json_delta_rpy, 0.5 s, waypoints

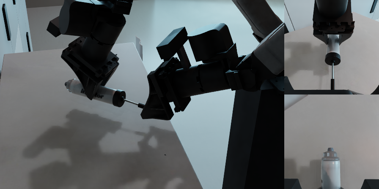R 489 -165 56, 36 -33 -87, -64 -77 2, 31. L 380 -79 50, 72 -54 -43, -60 -80 0, 52. Camera 556 639 542, -18 -83 -52, -98 21 0

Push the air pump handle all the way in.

{"right": {"position": {"x": 0.1, "y": -0.1, "z": -0.3}, "rotation": {"roll": 0.0, "pitch": 0.0, "yaw": 0.1}, "grip": 0.00}, "left": {"position": {"x": 20.8, "y": -14.8, "z": 0.6}, "rotation": {"roll": 0.8, "pitch": 0.8, "yaw": -0.2}, "grip": 0.14}}
